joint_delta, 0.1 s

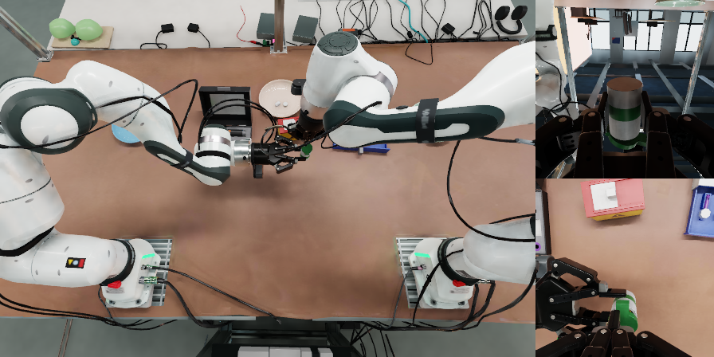R joints -11 14 66 -118 -12 124 61, 346 -70 248, -4 5 -100, -1 -100 -4, 0. L joints -4 41 -41 -126 -121 123 -6, 335 -67 182, -2 -100 -1, 100 -2 -2, 34. Camera -11 32 940, 33 2 -95, -1 -100 -3

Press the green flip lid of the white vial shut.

R531521473486456519537500 L504493503497503502501467
